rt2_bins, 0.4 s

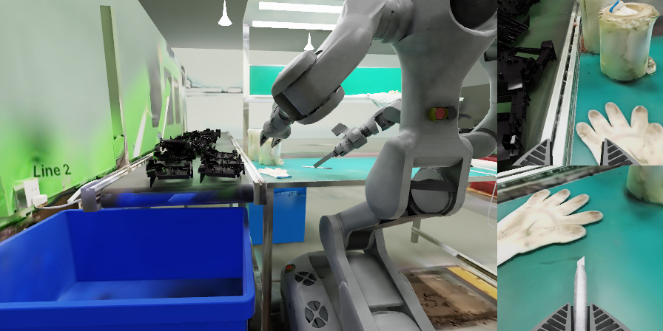R 470 102 28, 42 64 -65, 83 -55 0, 11. L 407 355 136, 85 10 -52, 5 -99 -11, 41. Camera -617 553 242, 98 -11 -19, -12 -99 0

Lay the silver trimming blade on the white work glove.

0 138 173 129 127 127 132 255 139 150 123 120 136 139 167
